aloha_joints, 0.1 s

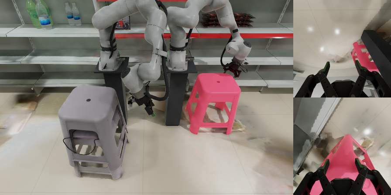R joints 133 -68 150 -104 78 141 -85, 107 -782 447, 17 8 -98, -70 -69 -18, 86. L joints 83 -66 131 -119 114 120 46, -438 -75 534, 1 -48 -88, 100 4 -1, 86. Camera -1276 -33 1349, 77 0 -64, 0 -100 0
[1.447, -1.153, 2.295, -2.081, 1.996, 2.087, 0.807, 1.00, 2.317, -1.181, 2.623, -1.818, 1.361, 2.456, -1.491, 1.00]

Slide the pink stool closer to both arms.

[1.447, -1.153, 2.295, -2.081, 1.996, 2.087, 0.807, 1.00, 2.283, -1.256, 2.570, -1.757, 1.336, 2.433, -1.411, 1.00]
